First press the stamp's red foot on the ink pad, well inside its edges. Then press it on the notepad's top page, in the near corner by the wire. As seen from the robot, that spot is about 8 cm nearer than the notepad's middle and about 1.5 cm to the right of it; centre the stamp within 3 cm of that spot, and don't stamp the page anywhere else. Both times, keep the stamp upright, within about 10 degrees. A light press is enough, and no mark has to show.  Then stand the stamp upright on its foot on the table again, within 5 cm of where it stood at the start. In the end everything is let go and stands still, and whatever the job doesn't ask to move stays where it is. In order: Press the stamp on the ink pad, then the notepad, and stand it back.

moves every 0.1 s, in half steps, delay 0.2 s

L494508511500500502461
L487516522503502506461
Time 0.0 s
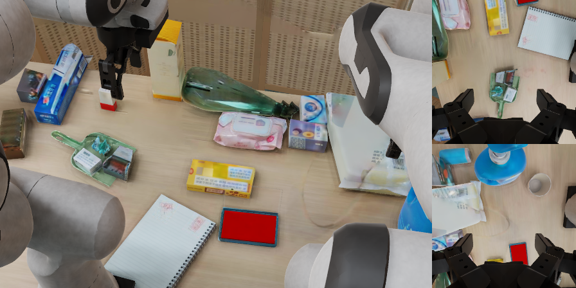C552 R578684400499600497474497404085e546596289 L457684434500600498472498404085e426596321

L478530542505504509465
L474536553506504511474
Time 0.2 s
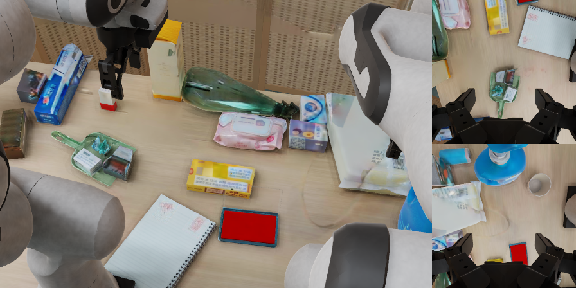C552 R578684400499600497474497404085e546596289 L456685435498600499472498404072e427595323

L474536553506502511484
L472534553506504513493
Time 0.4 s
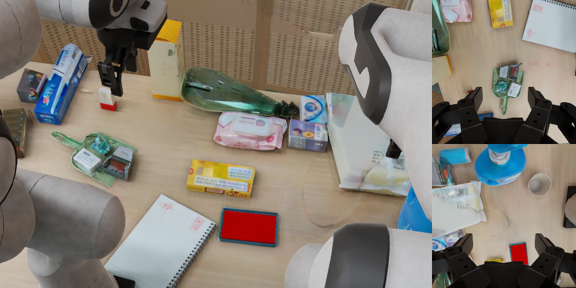C552 R578684400499600497474497404085e546596289 L454689440494600501470499405053e428594328

L472534553506504513500
L470538557506504513500
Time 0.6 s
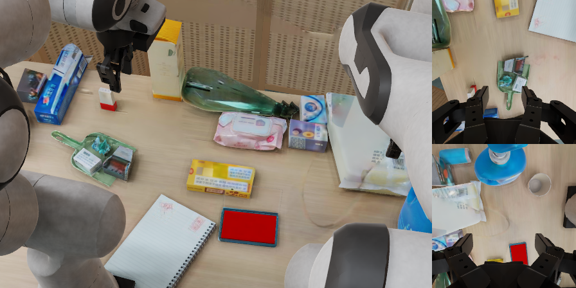C552 R578684400499600497474497404085e546596289 L451692445490599503469500405046e431592333

L481524537503502508500
L481524537503502510500
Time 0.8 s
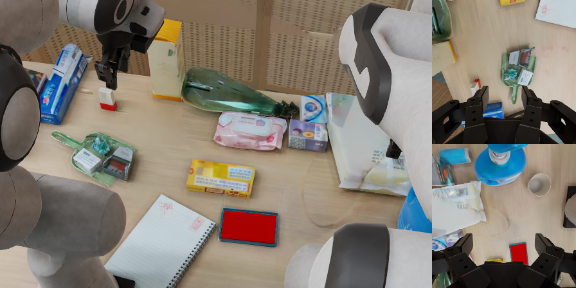C552 R578684400499600497474497404085e546596289 L448696451485599505467500405046e432590338

L476526544504502512500
L469542559504502514500
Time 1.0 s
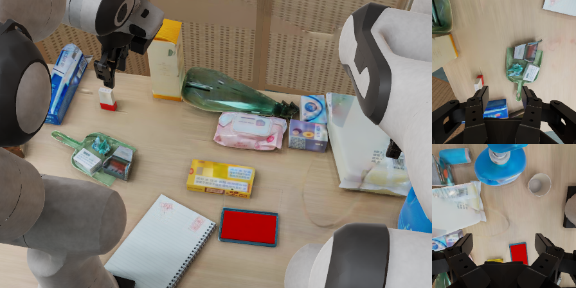C552 R578684400499600497474497404085e546596289 L446698454483598506467500406046e434590343

L482530539503502508500
L483522537505502509500
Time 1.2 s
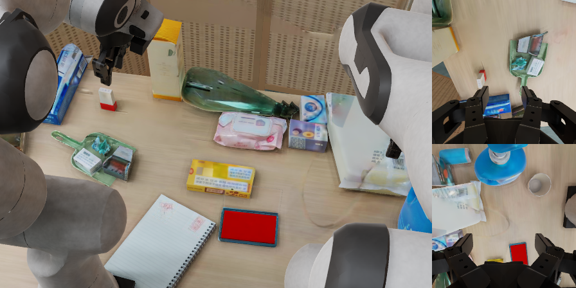C552 R578684400499600497474497404085e546596289 L443702460478597507466499406046e435589349

L478524542506504511500
L468544557504504514500
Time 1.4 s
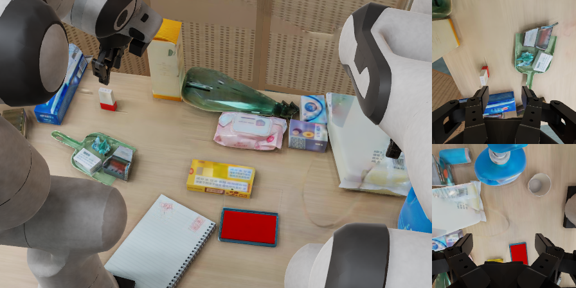C552 R578684400499600497474497404085e546596289 L442704463476597509465500406046e436589354

L482534539503502508500
L483526535505502509500
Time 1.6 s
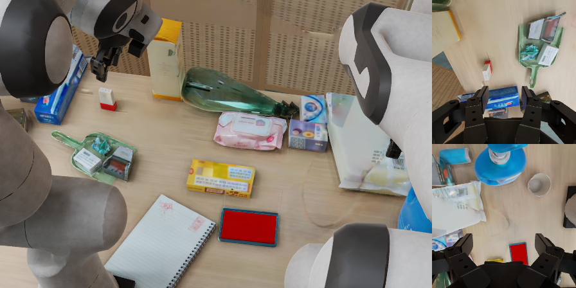C552 R578684400499600497474497404085e546596289 L438709468472595511463500407046e437589360

L479528538506504511500
L470550553506502513500
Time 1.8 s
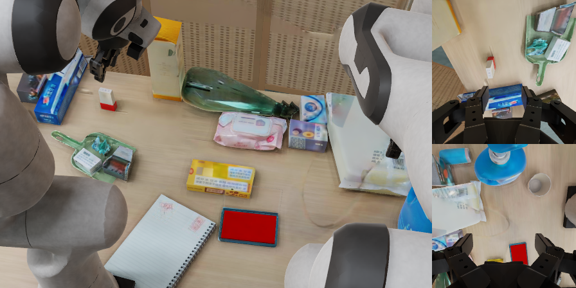C552 R578684400499600497474497404085e546596289 L437710471469594513462500407046e437590366

L483538537503502508500
L488530528503502510500
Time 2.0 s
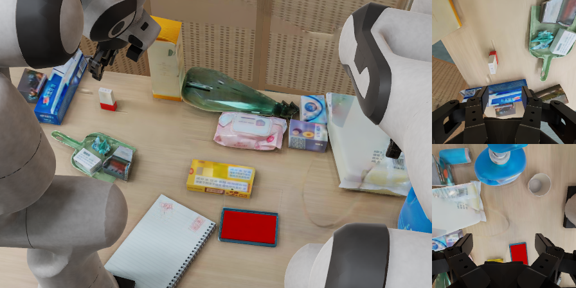C552 R578684400499600497474497404085e546596289 L434716476465592515462500408046e437591371

L487526522505502509500
L484542529503502510500
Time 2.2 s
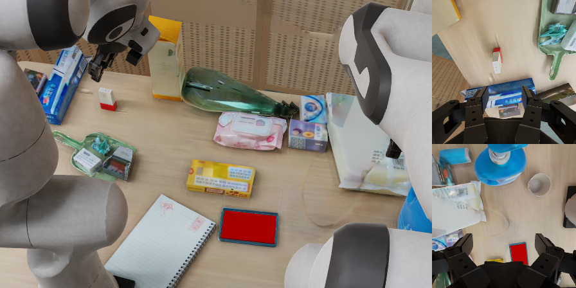C552 R578684400499600497474497404085e546596289 L433718478463591516461500408046e437592377

L488540526503502506500
L491520518503502506500
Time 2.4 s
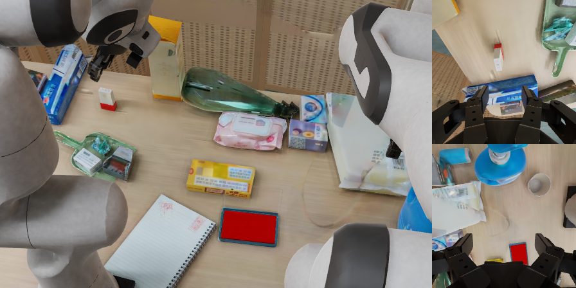C552 R578684400499600497474497404085e546596289 L431723481459590517460500408046e437593381

L497514509
L499518504503500504500
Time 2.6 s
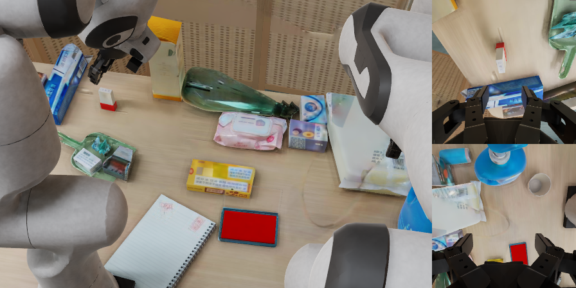C552 R578684400499600497474497404085e546596289 L430725483458589519459500409046e437594384

L499522506
L499518506503500504500
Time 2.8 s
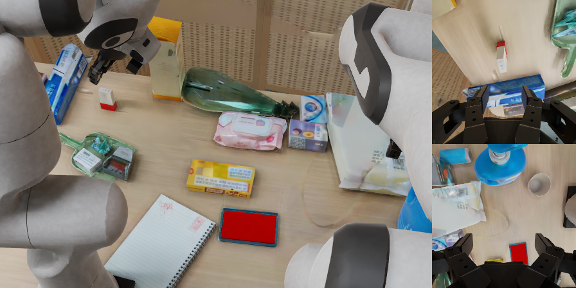C552 R578684400499600497474497404085e546596289 L430726483457588519459500409046e437595385

L499516504
L499514504503502504500
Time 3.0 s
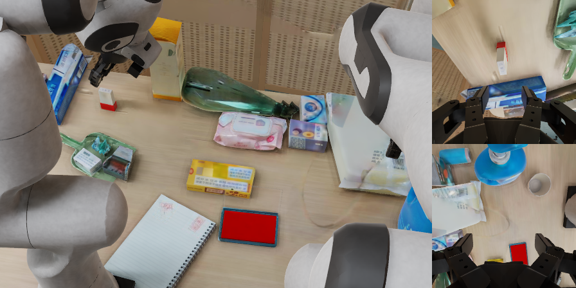C552 R578684400499600497474497404085e546596289 L430728483456588519459500409046e437596387

L499516504
L501512504
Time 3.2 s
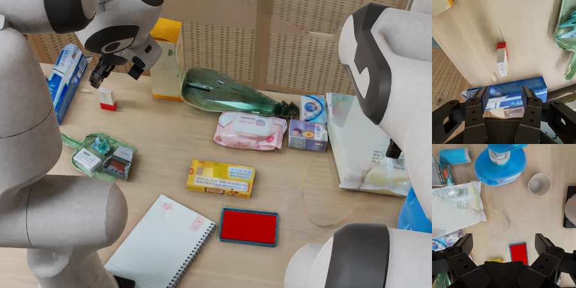C552 R578684400499600497474497404085e546596289 L430730483455587520459500409046e437596388

L500506502
hold
